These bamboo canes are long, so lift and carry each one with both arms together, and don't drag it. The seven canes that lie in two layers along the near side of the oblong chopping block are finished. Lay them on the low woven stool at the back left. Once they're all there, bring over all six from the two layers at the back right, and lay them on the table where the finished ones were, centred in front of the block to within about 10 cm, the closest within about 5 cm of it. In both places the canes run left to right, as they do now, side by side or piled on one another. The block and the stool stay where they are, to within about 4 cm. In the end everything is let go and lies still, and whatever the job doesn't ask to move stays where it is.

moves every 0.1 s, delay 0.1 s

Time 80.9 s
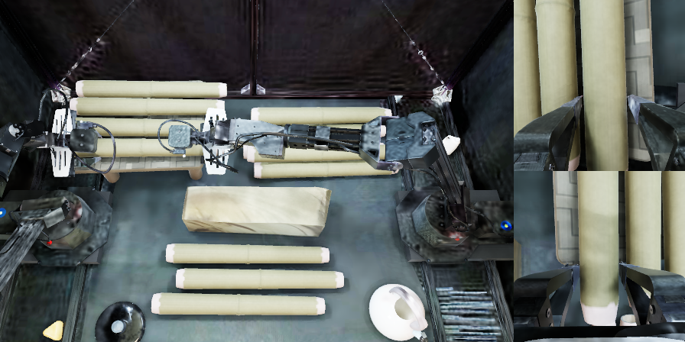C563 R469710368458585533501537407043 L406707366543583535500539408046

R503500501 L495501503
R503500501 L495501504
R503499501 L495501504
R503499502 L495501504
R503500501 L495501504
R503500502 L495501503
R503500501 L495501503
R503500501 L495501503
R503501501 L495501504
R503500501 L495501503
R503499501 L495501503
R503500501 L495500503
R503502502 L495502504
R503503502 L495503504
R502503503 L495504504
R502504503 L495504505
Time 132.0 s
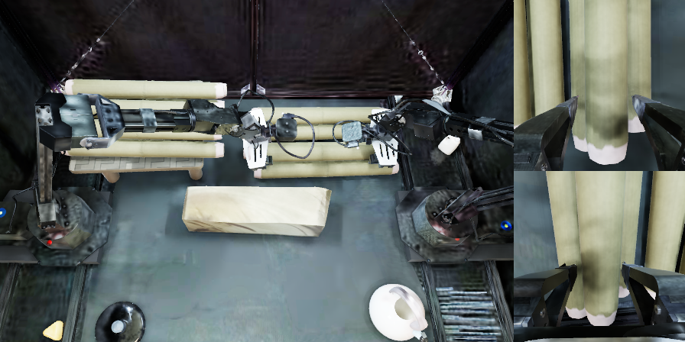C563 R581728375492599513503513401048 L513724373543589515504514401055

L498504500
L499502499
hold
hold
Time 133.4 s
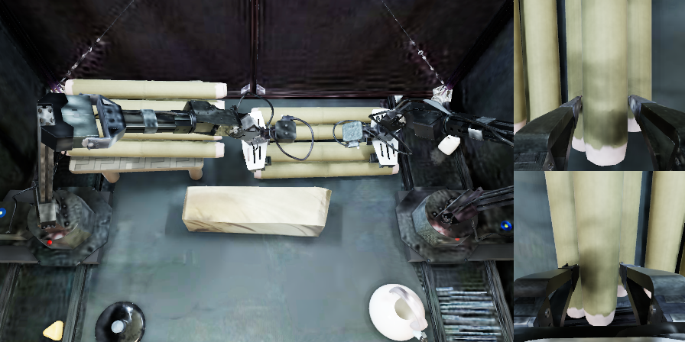C563 R581728375492599512503513401043 L512725373542590514504514401048

R498465499 L499463499
R491459490 L492455488
R484459479 L485454478
R475465461 L475461461
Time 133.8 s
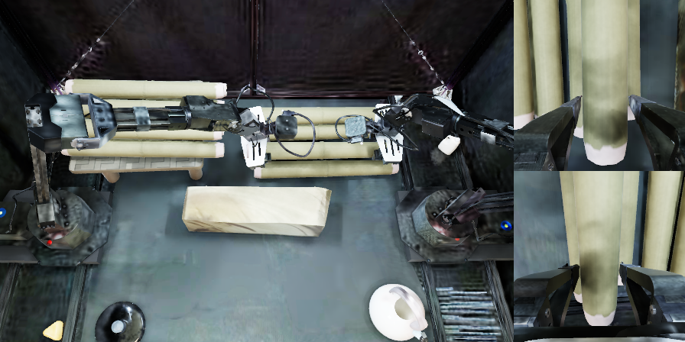C563 R580718371492599511502512401043 L511716370542590513504513401048

R468471450 L468468450502500499490
R463478440503500500490 L463475442
R460482436503500500490 L460480439502501499490
R458486434503500501490 L458484438
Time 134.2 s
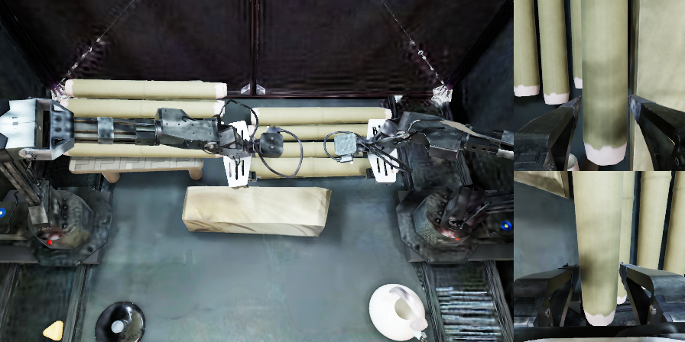C563 R568709349493599513501513401043 L499707348541590514503514401048

R457489435503500501490 L456488438502501498490
R454493436504499500490 L454492440503502498490
R453497436504500500490 L452496442503502499490
R450503440504500500490 L449502448503502499490
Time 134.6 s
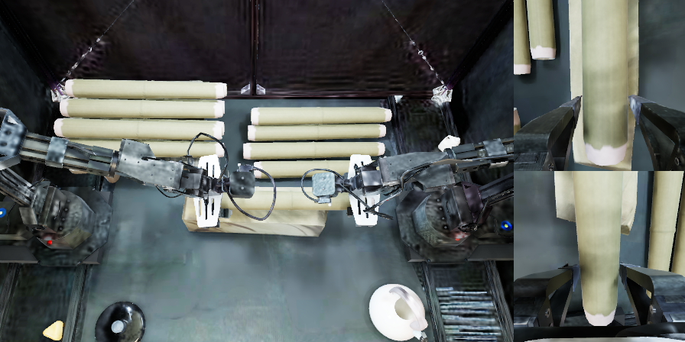C563 R555708328493599515499515401043 L486705328542589515501516401048

R448507444504500500490 L447508452503502499490
R454518455504500500490 L453520464503502500490
R461527464503500500490 L460529472503502500490
R473538477 L472541483
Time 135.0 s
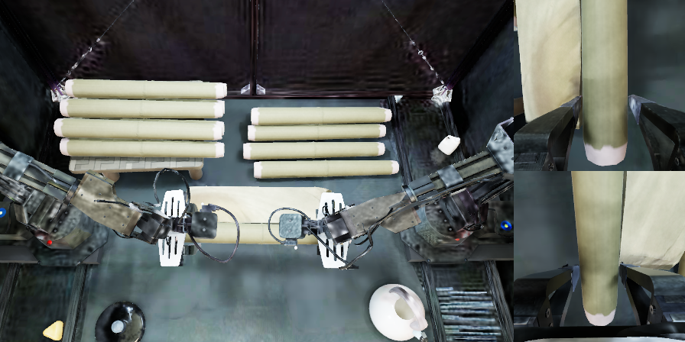C563 R537714309494598520497520402043 L468711310543589517499519402048

R483546484 L481548489
R492543491 L490548495
R497538494 L496544498
R500528497 L498534500
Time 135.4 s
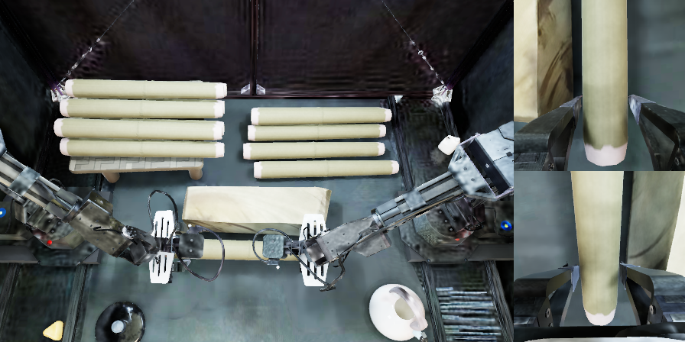C563 R533730306495598520497520402043 L464726307543589517499519402048

R500521498 L498526501
R500513498 L498519501
R500509498 L498514501
R500503498 L499509501
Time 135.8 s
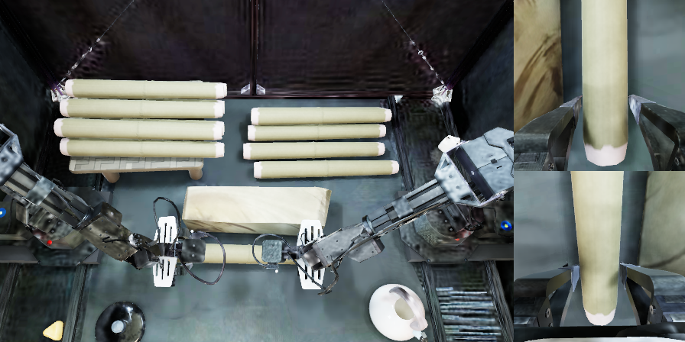C563 R533736305495598520497520402043 L464732307543589517499519402048

L498506501
R500498498 L498505501
R500498498 L498504501
R500498498 L498504501
